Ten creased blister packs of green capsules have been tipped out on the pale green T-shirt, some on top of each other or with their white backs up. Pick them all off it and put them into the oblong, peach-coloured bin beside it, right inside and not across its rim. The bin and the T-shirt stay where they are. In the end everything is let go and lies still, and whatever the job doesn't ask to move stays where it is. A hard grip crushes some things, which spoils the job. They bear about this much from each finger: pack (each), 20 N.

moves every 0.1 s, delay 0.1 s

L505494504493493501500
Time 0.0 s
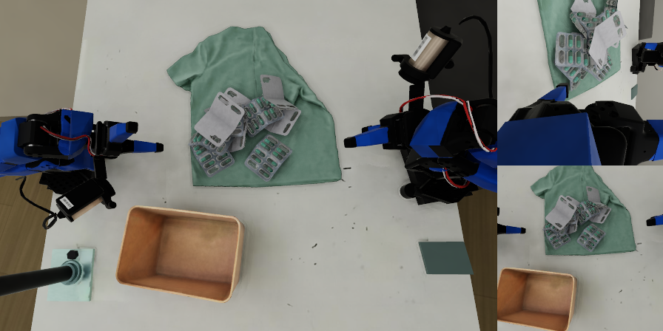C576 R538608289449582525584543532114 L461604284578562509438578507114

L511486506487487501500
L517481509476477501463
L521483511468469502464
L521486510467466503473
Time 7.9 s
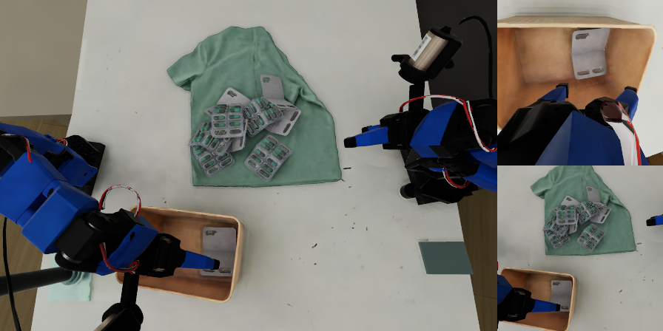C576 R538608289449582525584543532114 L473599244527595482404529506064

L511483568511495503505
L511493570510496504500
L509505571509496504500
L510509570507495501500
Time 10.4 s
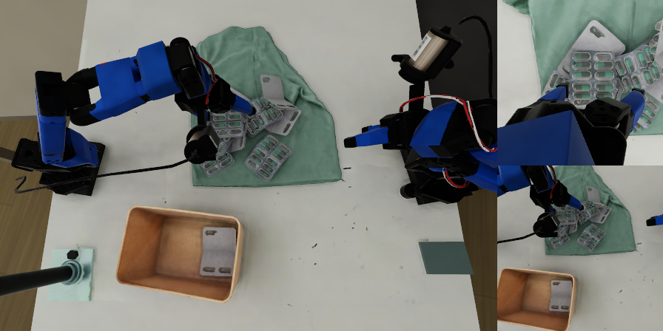C576 R538608289449582525584543532114 L482613299502600501400502498069

L499510498499500502493
L500507497499500503493
L500505497499500502487
L501503498500500501487
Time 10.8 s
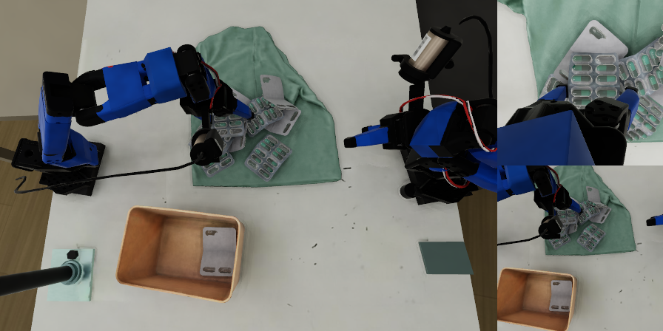C576 R538608289449582525584543532114 L481616299499600500400499498060

L501500498500500500487
L500501498500500500492
L500501498500501500493
L500501498500501500493
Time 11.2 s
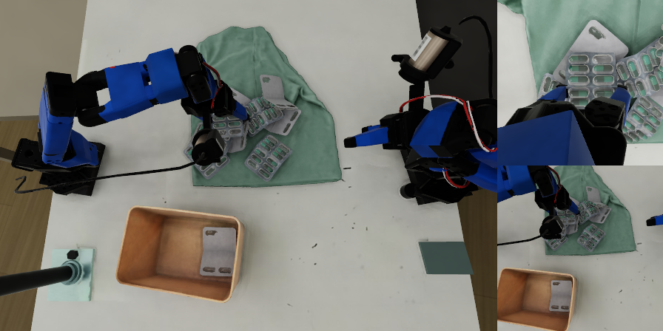C576 R538608289449582525584543532114 L481616299500600500400500498054

L499501498
hold
L501486499502500494504
L502471499504501487500
L498457491506501480500
L495451483505501477500
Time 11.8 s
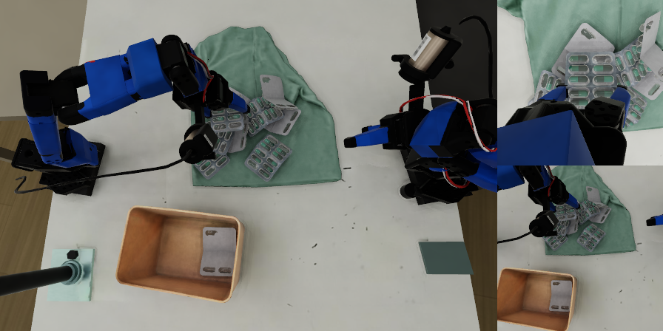C576 R538608289449582525584543532114 L482605298517598505402517499054

L489451468501500478500
L485455458496500480500
L482467447492503487500
L478477442488505494500
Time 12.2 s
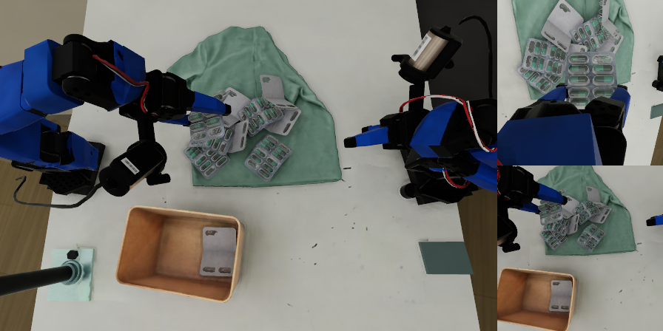C576 R538608289449582525584543532114 L479587285544589504411545498054

L475491438487509500500
L475500437487511502500
L475517439491512511500
L476527442495512515500
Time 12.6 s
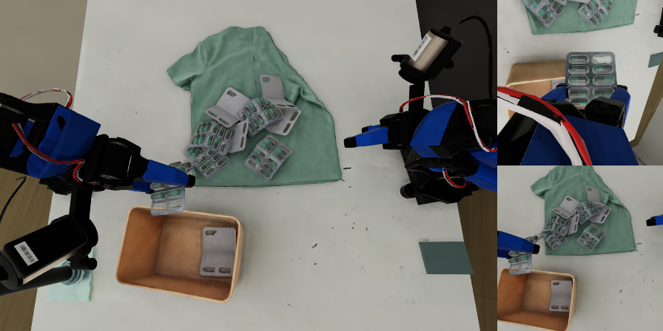C576 R538608289449582525584543532114 L470582260545587483411546499054

L480545455503509520500
L484558467511507523500
L489562484519503527500
L493559496523502529500
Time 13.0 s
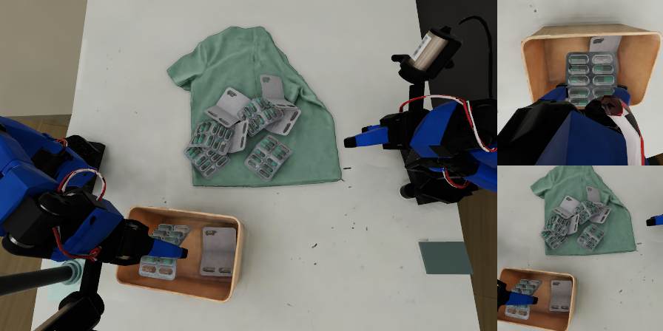C576 R538608289449582525584543532114 L462605243511599491402512513054

L498542499516500519500
L501528498508500510500
L501513498503500504518
L501504498500500501518
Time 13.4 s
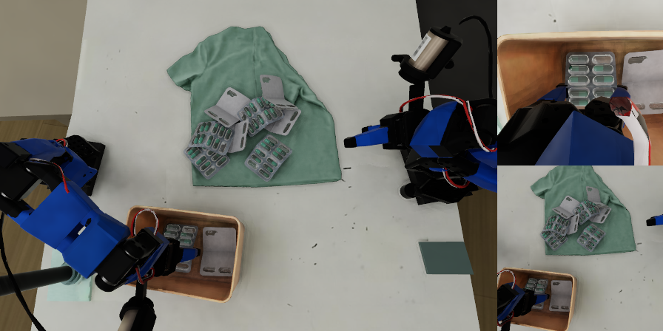C576 R538608289449582525584543532114 L461618244490599508401489512058

L501498498499500499513
L501498498
L501498497
L501499498
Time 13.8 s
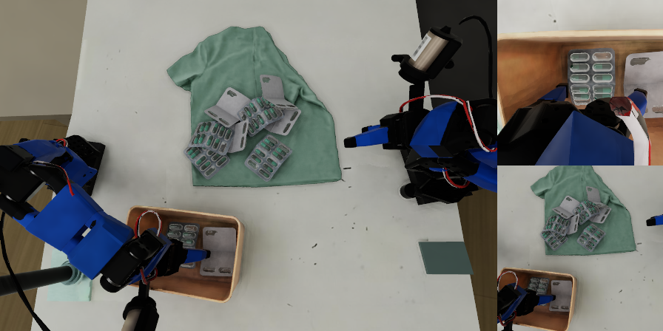C576 R538608289449582525584543532114 L461618244490599508401489512071

L501499498
hold
hold
hold
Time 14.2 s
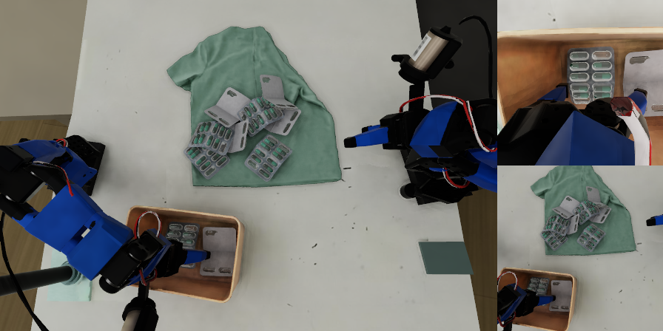C576 R538608289449582525584543532114 L462618243491599507401490513071

hold
L501485500496500495500
L501472500492500490500
L503456510488490485500
L503451524488481486500
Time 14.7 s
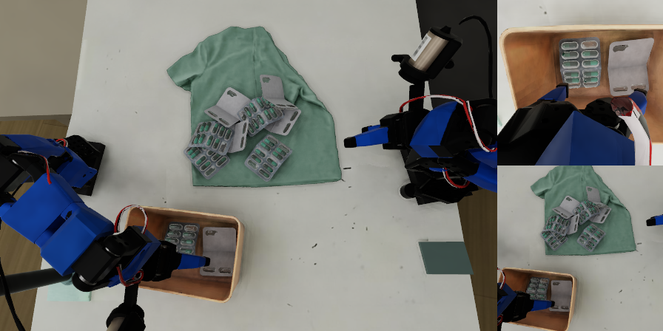C576 R538608289449582525584543532114 L464606242507600494401507509071

L508463536489465490500
L509481545491453497500
L508497545492449503500
L507504543492449504500
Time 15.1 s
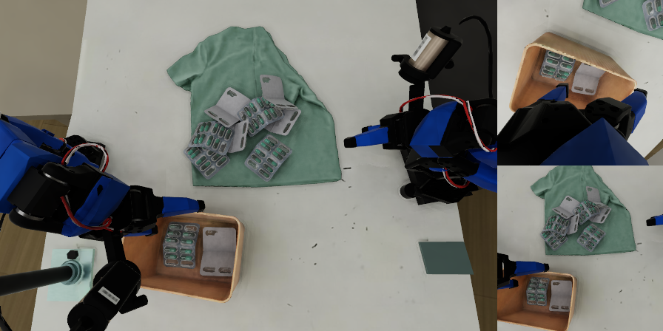C576 R538608289449582525584543532114 L469592256527595487415517450071

L507511541493450506500
L507512540492450506500
L507515539492449506500
L507518539491449506500
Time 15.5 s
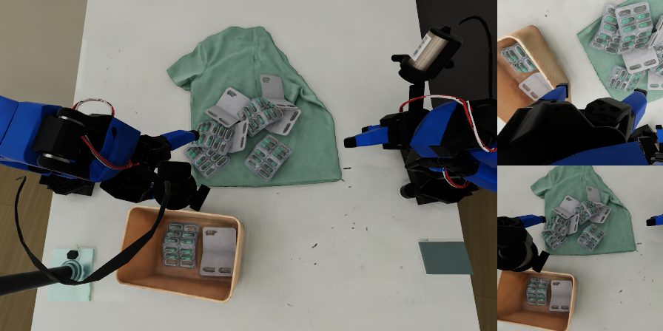C576 R538608289449582525584543532114 L473594271531595495471504404071

L507522539490451501500
L508522539490451496500
L506526540489452494500
L507529542489453493500
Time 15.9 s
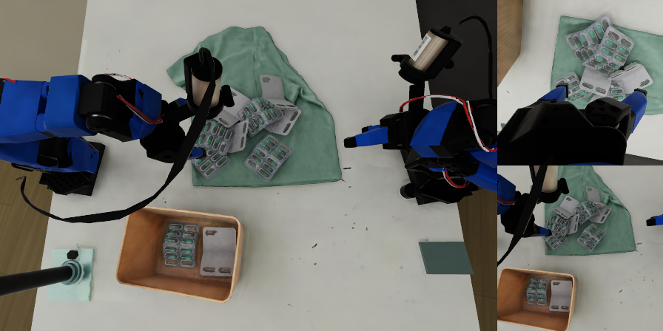C576 R538608289449582525584543532114 L479600286541591504539486409071

L503529534492466497500
L501527526495479499500
L498519513497489502500
L493513505498496505500
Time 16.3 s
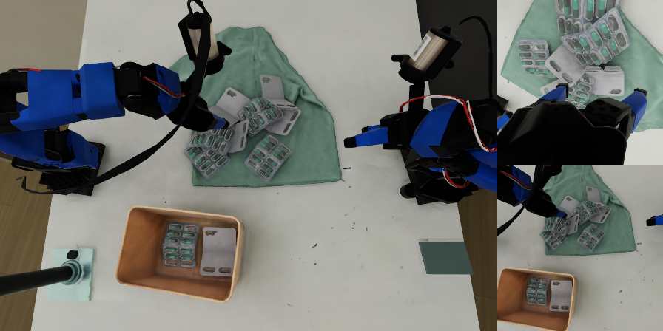C576 R538608289449582525584543532114 L482607297546588511566475429071

L493508502499499504500
L493507502499499504500
L493507502499499504500
L493508502499499504500
L494507501499499503500
L497504500
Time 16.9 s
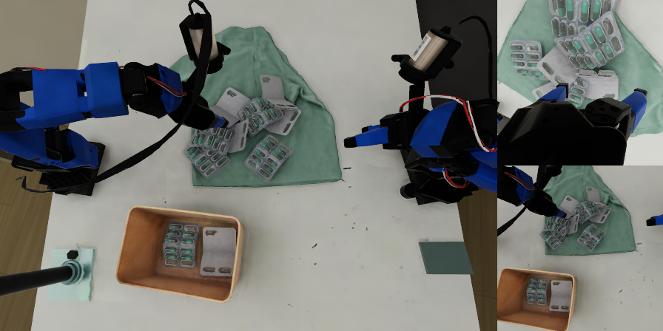C576 R538608289449582525584543532114 L481609297543590511567476430071

hold
hold
hold
L503508501
L506515502500501501500
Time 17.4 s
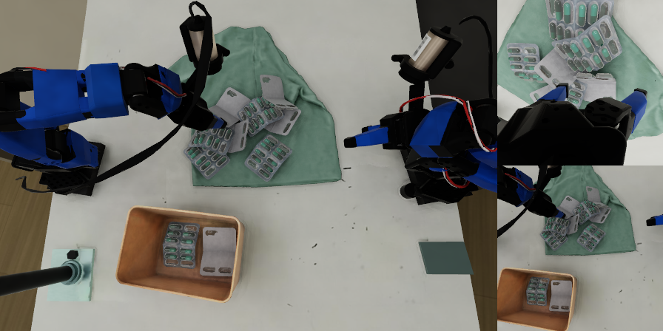C576 R538608289449582525584543532114 L481609297543590511568476430071

L507520502
L509518503
L509511503
L508506502
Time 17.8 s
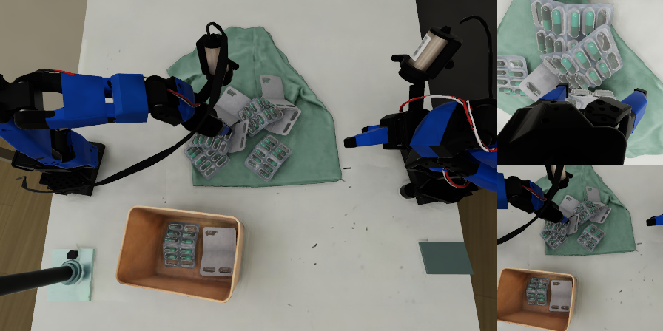C576 R538608289449582525584543532114 L482619297538592510569479431071

L506500504501499497493
L502498505501499498493
L501498504501500499487
L503497502501500499487
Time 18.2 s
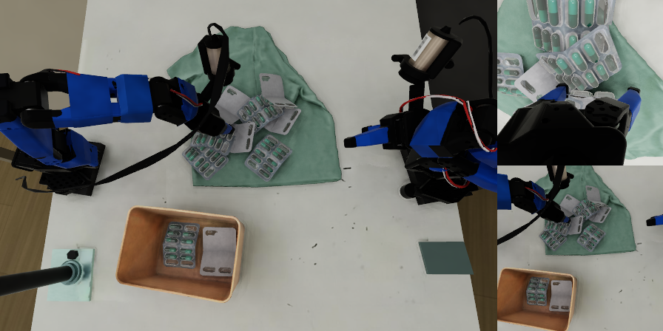C576 R538608289449582525584543532114 L482619298539591511570478432062

L504496501501500498487
L504497501501500498492
L503497501501500498493
L504497501501501498493
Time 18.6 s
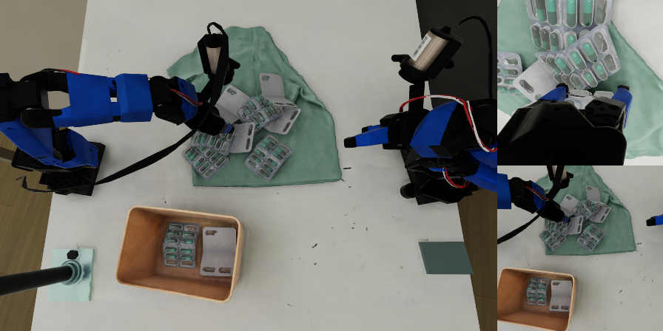C576 R538608289449582525584543532114 L482619299539591511569478431056

L503498501
L502499501
L502498501
L501499501
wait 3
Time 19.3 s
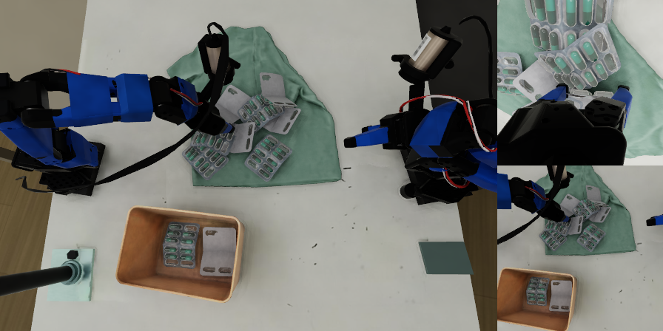C576 R538608289449582525584543532114 L483619299540591511569478431056

hold
L498487499500500500504
L496474497
L494455488503510502500
L494442480505520502500
L495446471509534502500
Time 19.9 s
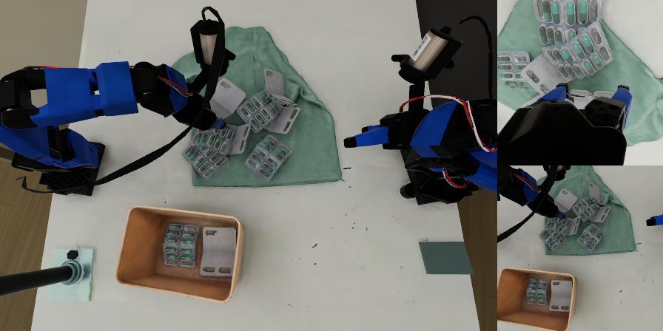C576 R538608289449582525584543532114 L479605296536593509561484423056

L494456465512545503500
L493468462513547501500
L493474463513547496500
L492482462513547496500
